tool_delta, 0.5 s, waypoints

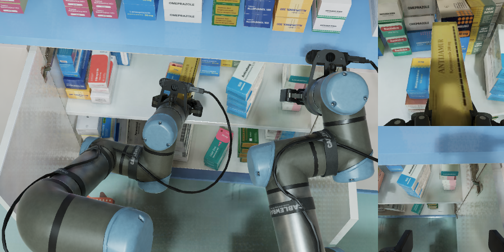R 278 1048 631, 4 87 50, 100 0 -10, 87. L -17 1281 773, 18 67 72, 97 0 -24, 38. Camera 1839, 0 88 47, 100 0 0

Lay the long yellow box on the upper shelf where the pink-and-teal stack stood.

R500500500500500500501 L490361498499500501462
